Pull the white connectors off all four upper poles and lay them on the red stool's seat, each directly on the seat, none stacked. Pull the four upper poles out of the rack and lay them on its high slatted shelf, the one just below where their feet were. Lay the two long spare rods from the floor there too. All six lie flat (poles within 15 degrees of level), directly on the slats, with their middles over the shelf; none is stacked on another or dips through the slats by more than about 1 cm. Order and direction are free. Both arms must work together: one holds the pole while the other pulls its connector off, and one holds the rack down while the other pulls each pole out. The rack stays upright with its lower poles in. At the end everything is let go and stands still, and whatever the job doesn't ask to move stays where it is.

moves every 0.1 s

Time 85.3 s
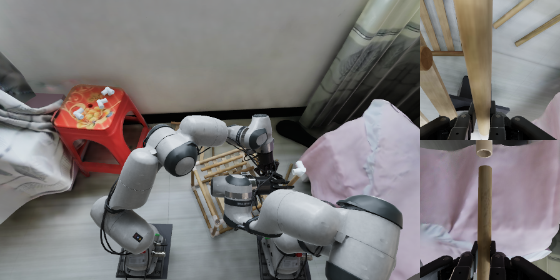C558 R593727336597523512488499599018e585631264 L580769357522581446592500538021e470663341

R500494498
R500498498
hold
hold
hold
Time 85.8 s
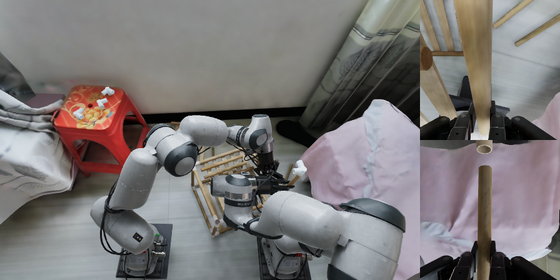C558 R593726336597523512488499599018e586632262 L580769357522582447592500538021e470663341

R499500499503502501490 L500500500500500501525
R497499499506503503490 L500500500500500501525
R494498500510506505490 L500500500500500500524
R493497500513508507490 L503497500500500499515
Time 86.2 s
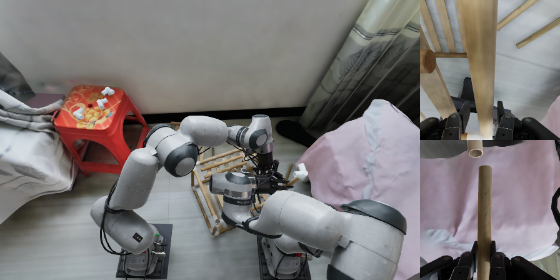C558 R591725335596527509495487599018e586632262 L580770357521582447592501538043e470662341

R491498500514509508490 L500490504500499499505
R490499500514508508490 L495483509
R490500500514508507490 L487475514498497500500
R491501501514509507490 L482474515497495500500
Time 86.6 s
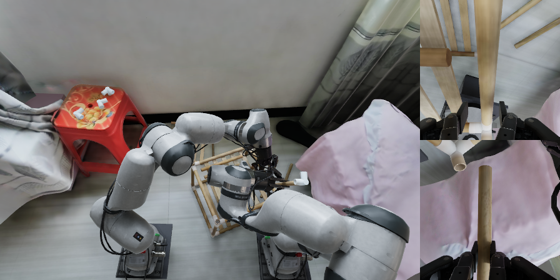C558 R587725336593536504510466593018e586633259 L576763362524581447591501542046e467659341

R494501501508505504490 L488485508498497500500
R493501501508505505490 L485488504497496500500
R491501500512508507490 L481487504496492501500
R488500502513510509490 L468484509496490501500
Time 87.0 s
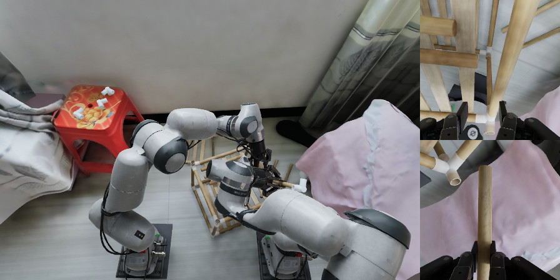C558 R584725336590544500523453585018e585634258 L568757366528579445586504550046e461654339

R488499504513510508490 L466484507496490500500
R488500504513511508490 L471488502495490500540
R488499504512511508490 L471490504495490500540
R488498505511512509490 L469490505496490500540
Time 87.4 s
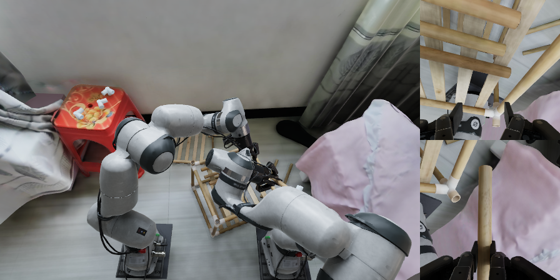C558 R579725338584554495542441569018e583634256 L555752369535576445578509562064e452646335

R487498506511512509490 L468489503496490500530
R486497507510512509490 L468489502496490500520
R485497507510513509490 L469489503495490500510
R485497507510514509490 L469489504495490500500
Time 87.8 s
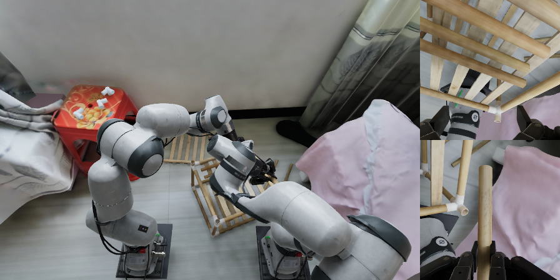C558 R573724341574566490562438549018e581635256 L541747371543572446567515573089e444639328

R485497508510513508490 L469489504496490499500
R484498509509513507490 L469489503497490499500
R483498509509514507490 L469489502496490500500
R482499511509515507490 L469489503496490500500
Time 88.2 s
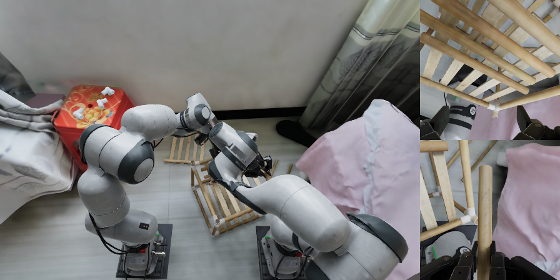C558 R566723345564575486576440525018e579634258 L528743374551569449555519581089e438634321

R481501512508515507490 L469489504496489499500
R480503513507516505490 L469489503496489499500
R480504515507517504490 L469490502496490499500
R477506517506517503490 L470489503496490499500
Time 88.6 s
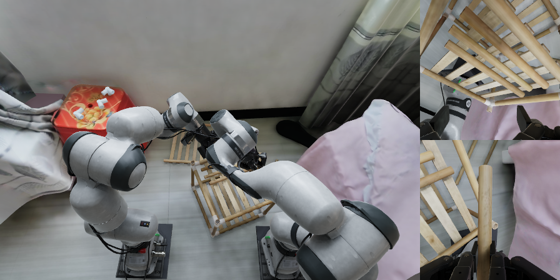C558 R558724351554582480583444498018e576632266 L514739376560566454541524588089e434631313

R477507517505517503490 L469489504496489499500
R475508518505517502490 L469489503497489499500
R474508520505517502490 L469489503497489499500
R473509520505518502490 L469489502497489499500
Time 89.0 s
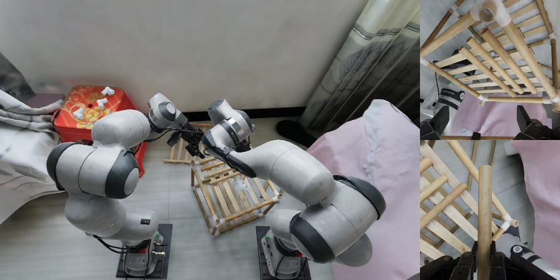C558 R548728359545585474581448472018e574630280 L500735378567563462525529592089e431629305

R473509520504518501490 L469489503497489499500
R474509521504517501490 L470489503496489499500
R474509521505517501490 L470490503496490499500
R475509521505517501490 L472491503497490499500
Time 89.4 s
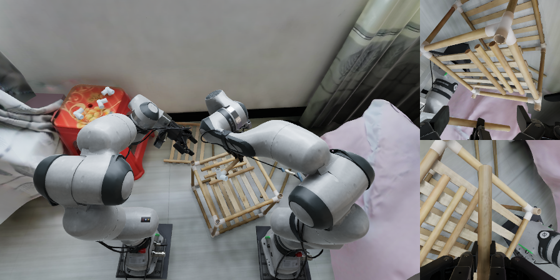C558 R538732368536588469571453447018e576629297 L487731381574561470510534594089e428628298

R474509520504517500490 L474491502498491499500
R474509520503517500490 L478492501498492499500
R475508520503516500490 L479492502497492499500
R477507518504514500490 L481494502498492499500
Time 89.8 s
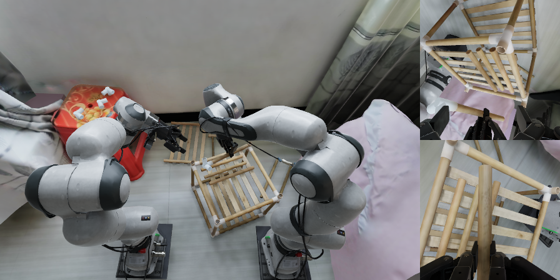C558 R528736376527590465555456429018e580632313 L477728382578559478499537593089e427628294

R478506516504513500490 L483494502498493500500
R481506515503512500490 L485494501498493500500
R483506515502511500490 L486495502498494499500
R483505513502510500490 L486496500498494499500
